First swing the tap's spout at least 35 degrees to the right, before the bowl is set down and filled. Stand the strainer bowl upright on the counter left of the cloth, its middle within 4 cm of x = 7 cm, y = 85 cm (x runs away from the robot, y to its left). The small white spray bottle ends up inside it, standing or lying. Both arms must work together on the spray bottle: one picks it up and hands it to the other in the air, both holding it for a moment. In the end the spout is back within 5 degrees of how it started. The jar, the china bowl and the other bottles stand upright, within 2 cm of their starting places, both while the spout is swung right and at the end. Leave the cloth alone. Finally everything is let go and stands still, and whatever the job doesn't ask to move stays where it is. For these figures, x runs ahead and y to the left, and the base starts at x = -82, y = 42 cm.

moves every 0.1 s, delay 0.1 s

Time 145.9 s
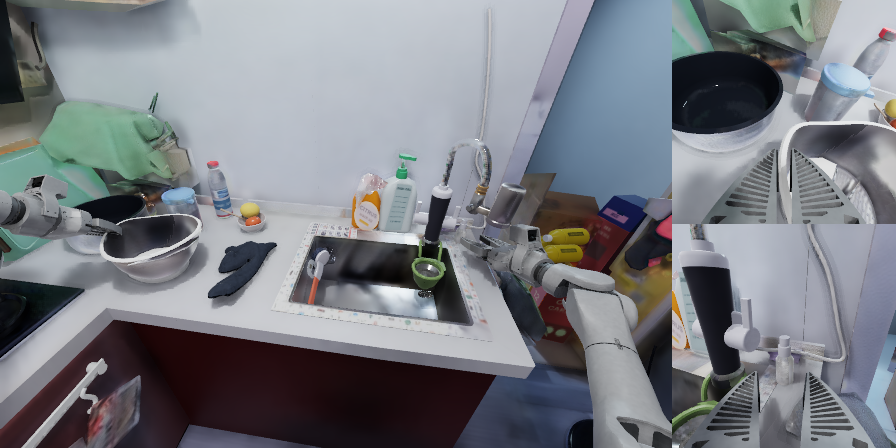C532 R610624428480529593598501521061e579595278 L344609412504570572598484511016e386536283 E500533

R495506527504500500500 L500495498501500500516
R493506531503500500495 L499487494502501500520
R493504531502500501495 L498480491502502500512
R494502527 L498471487504504500507
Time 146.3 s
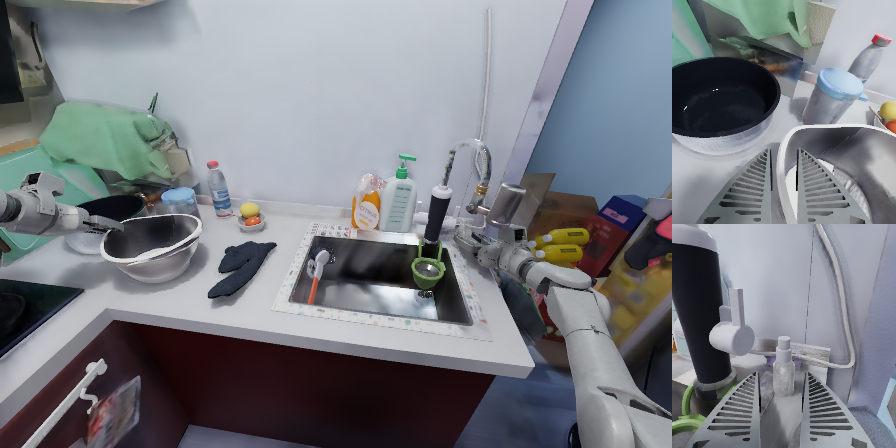C532 R608628439479526594598500521056e579590287 L344603411505568573598484509037e385536279 E500533

R496500523 L500464485505505499500
R498499515 L504463483506507500500
R499497509 L509461484508508501500
R500498504500500500464 L508473487506506501500
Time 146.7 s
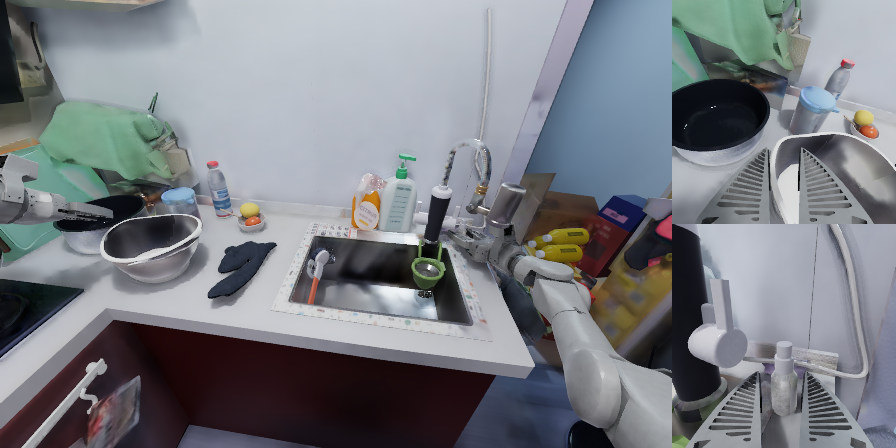C532 R606628445479525595598500521056e579584294 L347586406513559580598482497038e382534270 E500533

R500499502500500500464 L506487489503504501500
R500498499500500500482 L504494495
R501496497500500500487 L501499498
R501495494500500500487 Le501507502
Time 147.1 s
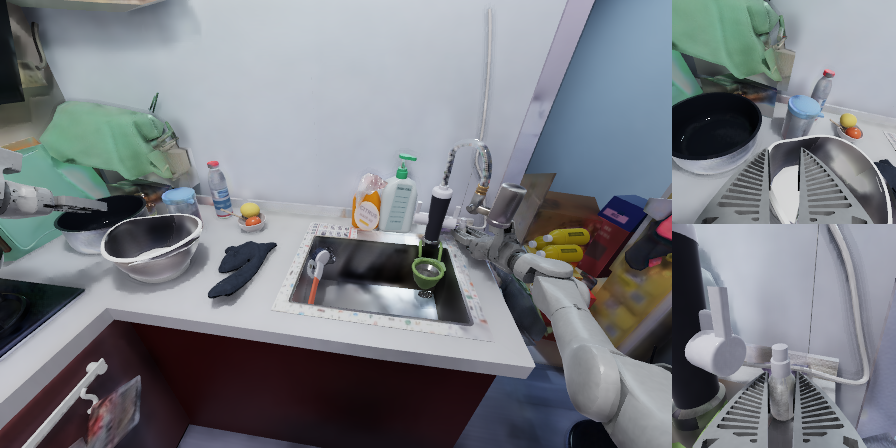C532 R607626446480525595598499521033e579584294 L348583403515558580598483494038e380535265 E500533

R500495491500500500487 L500498501e501507503
R501496492 L504502501
R501498493
R500499495
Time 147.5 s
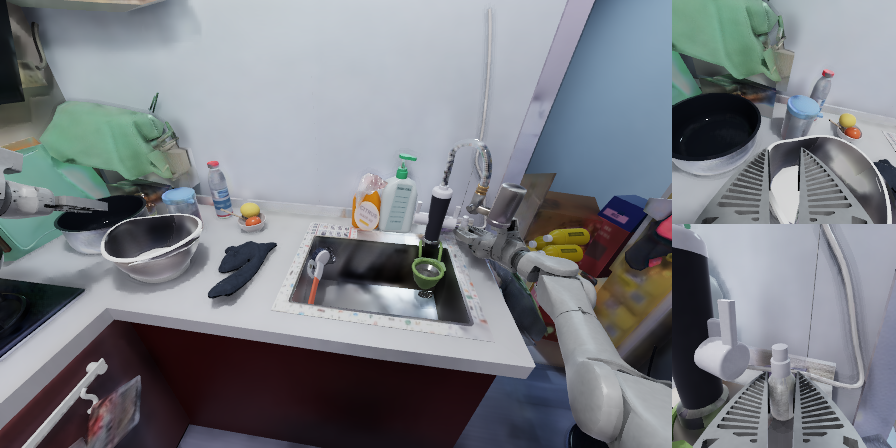C532 R607624444480525595598498521033e579586291 L349583403515557581598483493038e380536265 E500533

R500501497
R500502498
R500502498
hold
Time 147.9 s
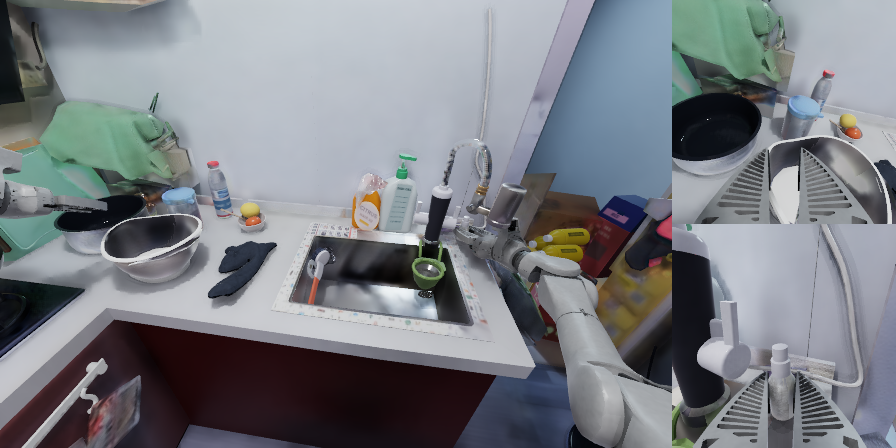C532 R607624443480525595598498521033e579587291 L349583403515557581598483493038e380536265 E500533

hold
hold
hold
hold
